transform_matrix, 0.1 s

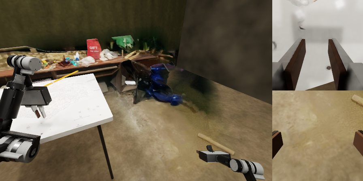R 700 -457 -291, 73 2 -69, 3 -100 -1, 74. L 649 510 62, 0 0 -100, 4 -100 0, 23. Base. Camera 125 0 517, 87 1 -49, 2 -100 0
right matrix: 0.687 0.026 0.726 0.700 0.012 -1.000 0.024 -0.457 0.726 -0.008 -0.687 -0.291; gripper: 0.074
left matrix: 0.999 0.041 0.003 0.649 0.041 -0.999 0.005 0.510 0.004 -0.005 -1.000 0.062; gripper: 0.023
base: 0.000 0.000 0.000

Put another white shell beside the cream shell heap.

left matrix: 0.998 0.067 0.004 0.667 0.067 -0.998 0.006 0.461 0.004 -0.005 -1.000 0.063
